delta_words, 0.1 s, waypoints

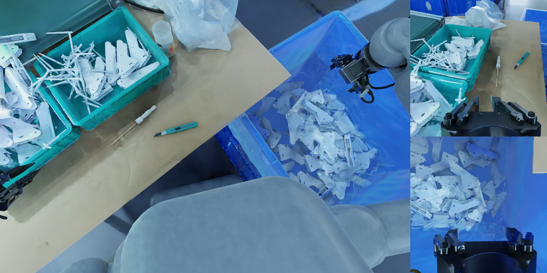R 425 809 381, 9 98 18, -58 -10 81, 79. L -417 676 85, 43 64 63, 82 0 -57, 21. Camera 857, 0 97 24, 100 0 0

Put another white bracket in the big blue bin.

R left 33 up 99 away 78 tipaway 11 ccw 5 tipleft 3 open 1 L right 1 tipaway 0 open 1
